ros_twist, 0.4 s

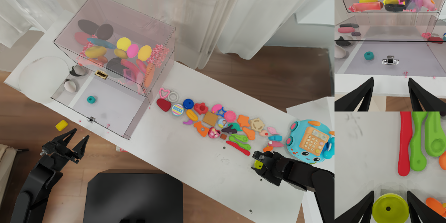R 296 -557 28, 14 23 -96, 87 -50 0, 50. L 391 138 85, 86 -41 -31, -44 -90 0, 53. Camera 339 -188 686, 24 0 -97, 2 -100 1

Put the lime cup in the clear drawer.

right_twist: {linear: {x: 0.011, y: 0.169, z: 0.092}, angular: {x: -0.01, y: 0.04, z: 0.00}}
right_gripper: {position: 0.044}
left_twist: {linear: {x: 0.000, y: 0.000, z: 0.000}, angular: {x: 0.00, y: 0.00, z: 0.00}}
left_gripper: {position: 0.055}
